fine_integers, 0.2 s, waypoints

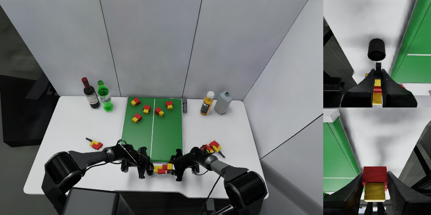R 211 -98 81, 3 48 -88, -100 1 -2, 37. L 214 0 80, 1 -49 -87, 100 1 1, 11. Camera -88 -39 1027, 57 0 -82, 4 -100 3
21079,-9764,8140,-19311,19377,4643,3745,21366,21,7964,19261,19318,-4956,1069

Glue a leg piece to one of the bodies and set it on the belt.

23060,-6198,8739,-19344,19328,4846,0,23469,3047,8248,19257,19255,-5050,0
